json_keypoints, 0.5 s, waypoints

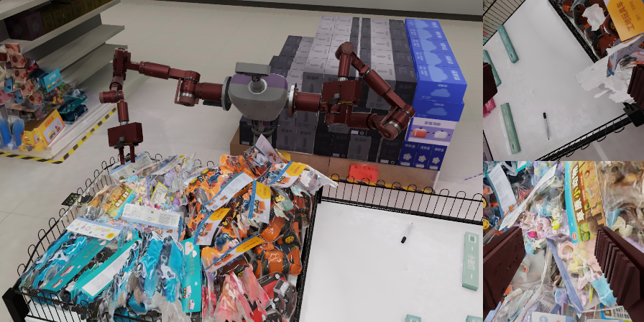R 520 -483 315, 59 27 -76, -5 -93 -37, 49. L 344 392 542, 58 1 -81, -50 -78 -37, 92. Camera 1900 389 1377, -80 -20 -56, -25 97 0
{"right": {"points": [449.3, -515.5, 406.6, 521.3, -450.6, 327.8, 517.8, -514.6, 302.2]}, "left": {"points": [274.0, 390.9, 639.5, 316.0, 348.6, 521.2, 372.3, 436.0, 563.0]}}

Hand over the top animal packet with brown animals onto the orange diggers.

{"right": {"points": [470.0, -556.6, 370.9, 529.7, -474.7, 300.2, 531.9, -525.3, 268.5]}, "left": {"points": [274.8, 392.8, 641.2, 316.9, 350.6, 522.9, 373.2, 437.9, 564.8]}}
